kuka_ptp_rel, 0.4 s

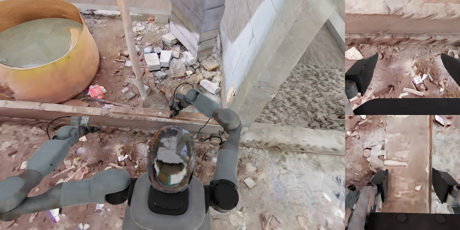R joints -150 -79 91 49 61 -12 -52, 612 56 371, -1 52 -85, 100 1 0, 53. L joints 5 20 47 -108 -95 29 1, 400 548 463, 57 1 -82, 1 -100 0, 88. Camera -102 -3 1540, 52 3 -85, 9 -100 2

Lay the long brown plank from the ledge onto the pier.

R: PTP_REL {A1 0.65, A2 1.49, A3 0.13, A4 4.04, A5 0.63, A6 -2.11, A7 2.63}
R: GRIP(13.0)
